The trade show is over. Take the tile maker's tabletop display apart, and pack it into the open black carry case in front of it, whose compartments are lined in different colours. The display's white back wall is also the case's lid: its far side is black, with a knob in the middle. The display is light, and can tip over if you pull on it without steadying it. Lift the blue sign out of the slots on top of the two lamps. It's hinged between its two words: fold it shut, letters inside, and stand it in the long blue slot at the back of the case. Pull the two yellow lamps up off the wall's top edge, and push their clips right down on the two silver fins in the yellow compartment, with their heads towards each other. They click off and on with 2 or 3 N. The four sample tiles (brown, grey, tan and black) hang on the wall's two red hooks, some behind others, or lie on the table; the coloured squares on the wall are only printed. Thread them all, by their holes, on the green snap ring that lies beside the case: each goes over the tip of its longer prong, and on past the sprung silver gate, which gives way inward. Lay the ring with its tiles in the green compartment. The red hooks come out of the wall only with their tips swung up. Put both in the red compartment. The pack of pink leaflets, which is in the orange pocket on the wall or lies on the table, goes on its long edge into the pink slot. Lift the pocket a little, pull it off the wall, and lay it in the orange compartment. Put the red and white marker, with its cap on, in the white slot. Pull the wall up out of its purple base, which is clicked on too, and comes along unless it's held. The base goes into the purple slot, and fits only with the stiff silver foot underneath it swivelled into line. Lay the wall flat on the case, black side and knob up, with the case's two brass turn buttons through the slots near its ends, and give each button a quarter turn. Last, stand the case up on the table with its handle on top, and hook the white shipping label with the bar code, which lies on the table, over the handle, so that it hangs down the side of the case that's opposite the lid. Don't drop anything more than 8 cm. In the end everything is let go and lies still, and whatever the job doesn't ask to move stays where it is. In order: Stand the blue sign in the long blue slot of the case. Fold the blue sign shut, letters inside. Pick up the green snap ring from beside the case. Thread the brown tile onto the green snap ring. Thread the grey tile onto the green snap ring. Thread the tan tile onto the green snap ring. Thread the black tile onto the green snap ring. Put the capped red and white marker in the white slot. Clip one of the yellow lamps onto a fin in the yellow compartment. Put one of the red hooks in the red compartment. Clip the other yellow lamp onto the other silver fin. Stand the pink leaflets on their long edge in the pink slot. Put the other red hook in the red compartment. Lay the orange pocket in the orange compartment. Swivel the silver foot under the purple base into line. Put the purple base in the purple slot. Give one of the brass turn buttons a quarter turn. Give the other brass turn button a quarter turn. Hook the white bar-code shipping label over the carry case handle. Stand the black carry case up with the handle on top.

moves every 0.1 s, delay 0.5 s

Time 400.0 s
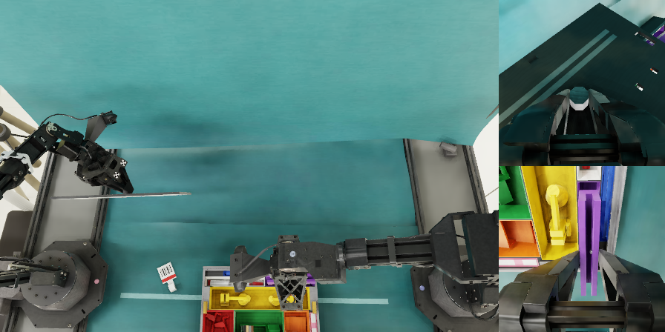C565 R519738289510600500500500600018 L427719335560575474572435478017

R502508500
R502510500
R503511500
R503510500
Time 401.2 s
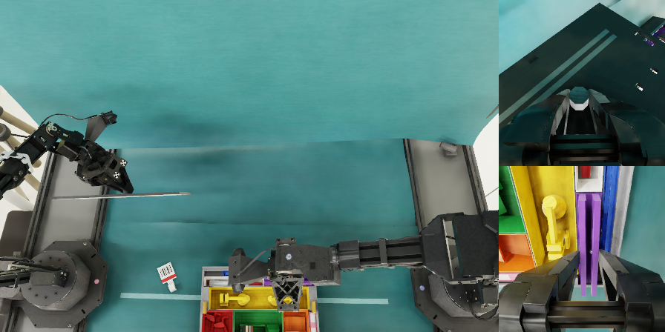C565 R517744289509600500500500600018 L427719335560575474572435478017

R503504500
R504504500
R504504500
R503502500
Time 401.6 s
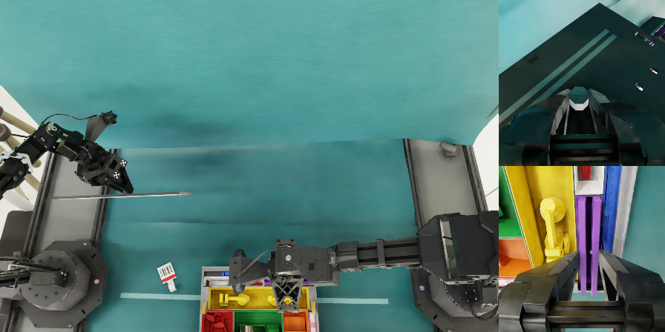C565 R518746289509600500500500600018 L427719335560575474572435478017

R502501500
hold
hold
hold
hold
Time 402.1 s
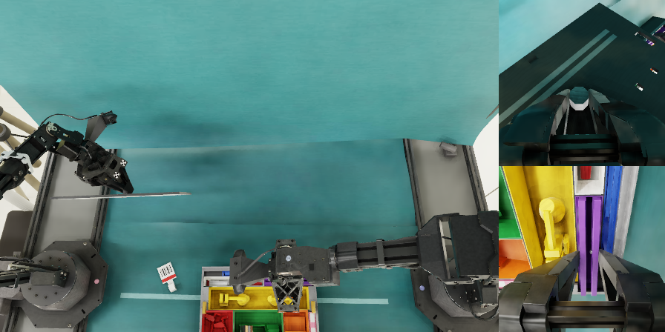C565 R518747289509600500500500600018 L427719335560575474572435478017

R501500500500500500514
R500500500500500500510
R500500500500500500506
hold
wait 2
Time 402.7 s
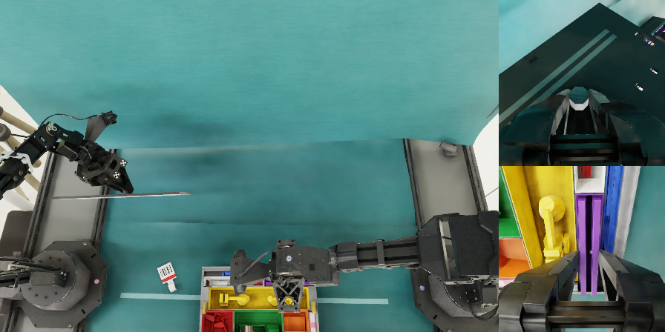C565 R518747289510600500500500600020 L427719335560575474572435478017

L501485499
L502470498502500500490
L503458497503501500490
L503469498503501500490
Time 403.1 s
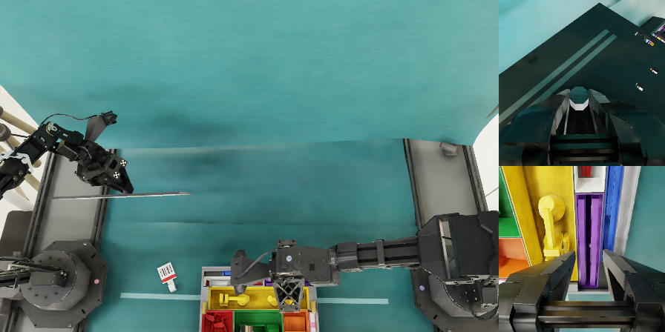C565 R518748289510600500500500600027 L427719335560575474572435478017

R500481500 L509468490508502500490
R500462500 L515463482514501500490
R499451498500506502500 L521469473520502500490
R498449497501511503500 L524481469522502500490
R498465497501509503500 L516493479515502500490
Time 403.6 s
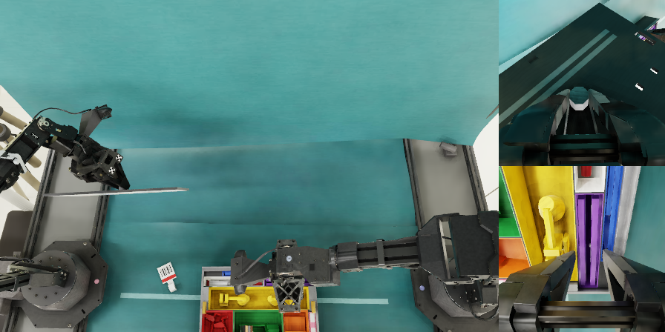C565 R518748289510600500500500600027 L427709334560576475573435478017

R499476495501512503500 L516499478514502500490
R500483493501517504500 L518501476517499501490
R499486494501512504500 L516501480514501501490
R501490494500513503500 L518501477515503500490
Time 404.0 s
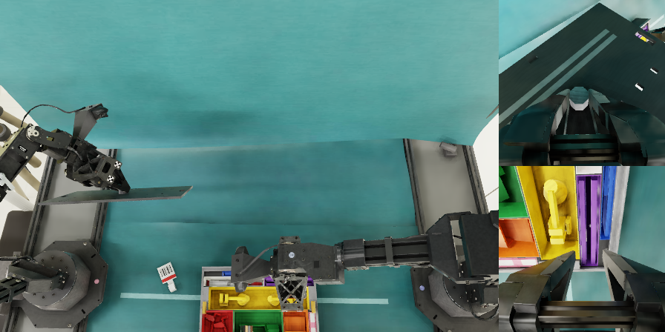C565 R520736288512599500506500600027 L433699326560580490573441465017

R503493493500517502500 L518502478518500501490
R502494495500512502500 L516500480515502500490
R503494494501513502500 L518499478517505500490
R504494492501517502500 L518501480520500501490
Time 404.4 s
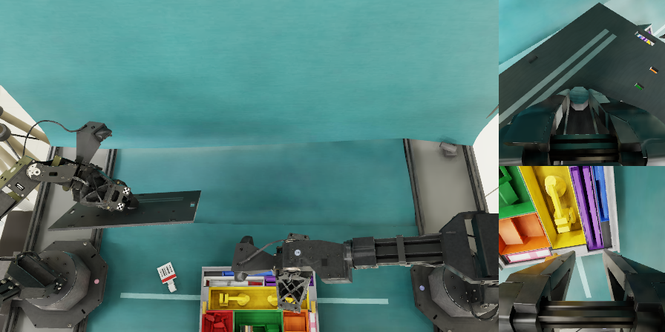C565 R521731287510600499522499598027 L440698317560580503572448453017

R506494491501520502500 L524500470524503501490
R506494491501520503500 L527498466527506501490
R506495492501520502500 L527501470528505501490
R506494492501521502500 L528501472528504500490
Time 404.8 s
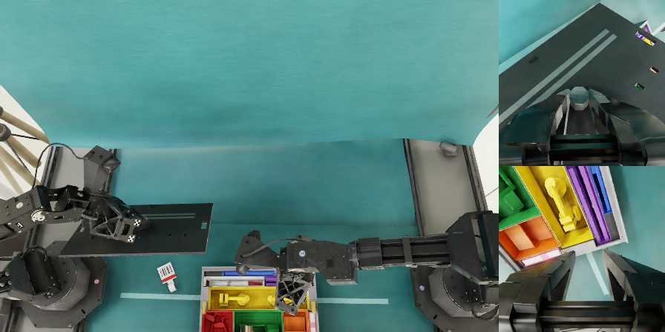C565 R522730286509600498538498592027 L444699310559579517574456449017

R504495494501513502500 L521497483520503499490
R502495495501511502500 L519504485517503498490
R503496495501513502500 L520512484517501498490
R503496495501513502500 L519516481516502498490
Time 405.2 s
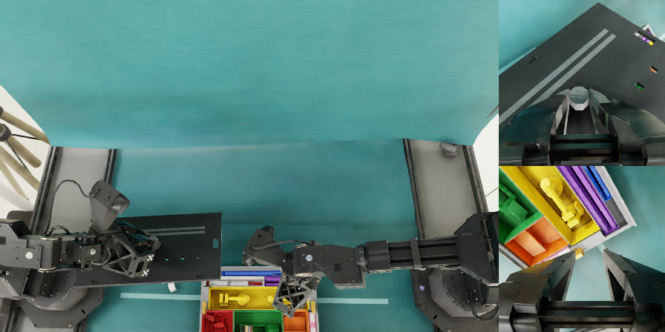C565 R524729283507600497561498579027 L452701298557575534574472439017

R504496494501513502500 L515523482514503499490
R504496494501513502500 L513530488513503499490
R504497495501513501500 L511535490512503499490
R503496495501513501500 L511535489511503499490
